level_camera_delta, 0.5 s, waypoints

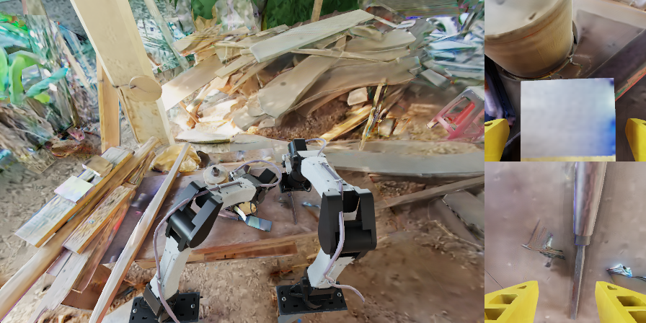R 180 728 482, -3 97 24, 99 0 12, 41. L -26 785 505, -38 73 57, 86 5 51, 88. Camera 826, -1 76 65, 100 1 0

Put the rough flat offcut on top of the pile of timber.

R500500500499500500499 L502496502500500500427
